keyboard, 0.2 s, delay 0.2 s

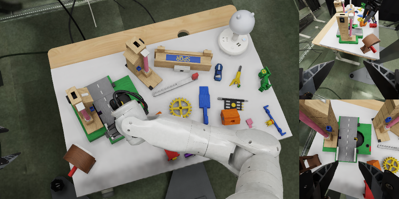R -82 1076 276, -18 95 24, 84 2 55, 54. L -424 1009 201, 54 78 32, 51 0 -86, 80. Camera 1230, 0 95 32, 100 0 0

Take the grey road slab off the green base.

R> a15 f7 s3 e1 l1 x1 L> s1
